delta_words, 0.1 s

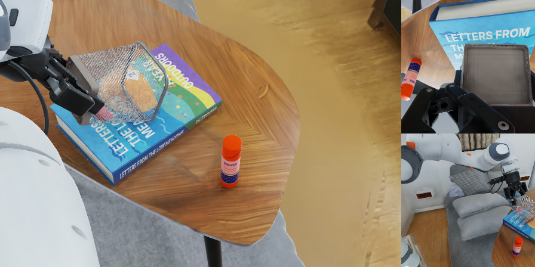R -164 620 542, 45 85 27, -54 2 84, 76. Camera 760, 0 80 60, 100 0 0

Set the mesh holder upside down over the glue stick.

R left 10 up 10 away 7 tipnear 2 ccw 2 tipleft 2 close 40
